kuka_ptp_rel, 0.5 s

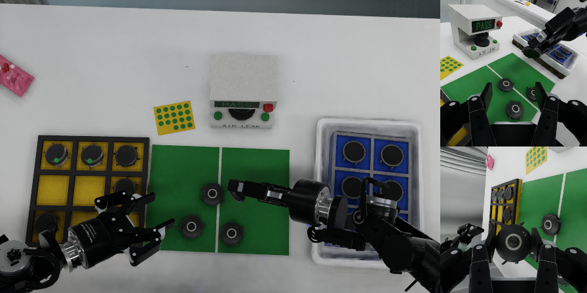R joints 42 -23 16 66 114 -26 -18, 369 -22 125, 24 86 -45, 12 -49 -87, 46. L joints -34 50 -3 -93 -71 -23 6, 314 117 136, 52 -76 -39, -73 -63 27, 64. Camera 155 0 1101, 28 2 -96, 7 -100 0

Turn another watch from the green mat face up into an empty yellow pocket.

R: PTP_REL {A1 -12.64, A2 -2.30, A3 4.00, A4 5.65, A5 18.85, A6 -7.10, A7 -8.01}
R: GRIP(28.5)
L: PTP_REL {A1 8.62, A2 -15.29, A3 -2.76, A4 15.05, A5 -2.44, A6 -24.20, A7 17.08}
L: GRIP(63.6)
